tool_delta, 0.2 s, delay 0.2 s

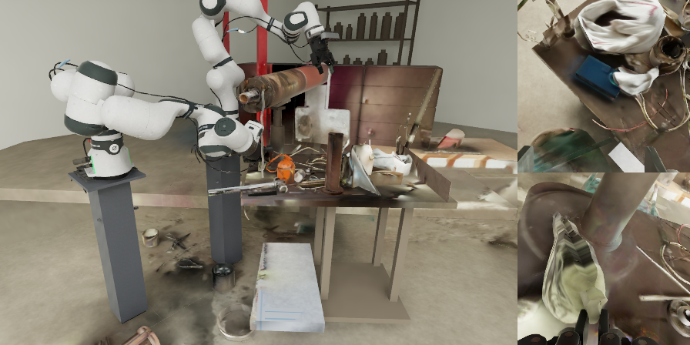R 27 432 1321, 39 55 74, 89 -42 -16, 13. L 333 119 1702, 31 88 -35, -73 -1 -68, 89. Camera 505, 0 35 94, 100 0 0

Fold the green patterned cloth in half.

R500498501501502499499
